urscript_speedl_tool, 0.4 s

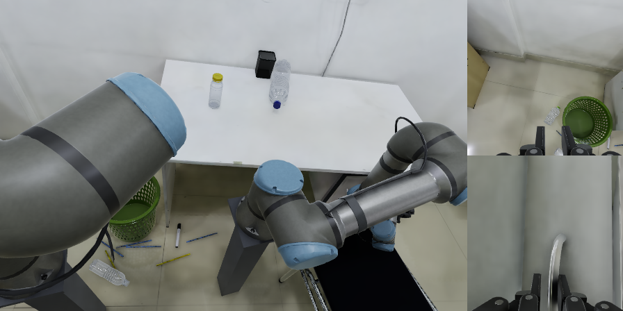R 789 822 700, 24 -39 89, -2 91 40, 18. L -545 337 565, -14 88 45, 96 1 27, 19. Camera 1478, 11 76 64, 99 -15 0

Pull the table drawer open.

speedl(in_tool([0.010, -0.017, -0.037, 0.00, 0.00, 0.00]), a=5) # right
rq_move(203) # right
speedl(in_tool([0.000, 0.000, 0.000, 0.00, 0.00, 0.00]), a=5) # left
rq_move(203) # left
